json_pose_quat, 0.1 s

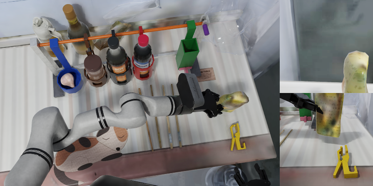R 226 -338 33, 83 33 -44, 36 -93 0, 62. L 412 -209 116, 36 -83 -43, -92 -40 1, 11. Camera 137 6 892, 31 7 -95, 21 -98 0
{"right": {"position": [0.226, -0.338, 0.033], "rotation": [0.098, -0.836, -0.156, -0.518], "gripper": 0.062}, "left": {"position": [0.412, -0.209, 0.116], "rotation": [0.296, 0.710, -0.461, 0.443], "gripper": 0.011}}

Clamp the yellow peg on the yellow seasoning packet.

{"left": {"position": [0.419, -0.205, 0.133], "rotation": [0.284, 0.712, -0.408, 0.496], "gripper": 0.000}}
